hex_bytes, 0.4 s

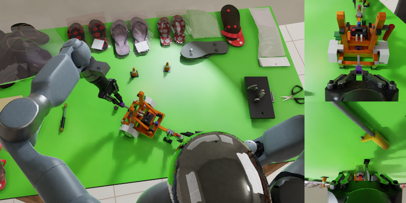R 114 1161 412, -77 49 41, -47 0 -88, 30. L -127 1118 539, 44 87 -22, -45 0 -89, 14. Camera 1206, 0 90 44, 100 0 0

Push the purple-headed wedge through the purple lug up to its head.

7F9801827800800800B4B82B7F389A805806819FFF
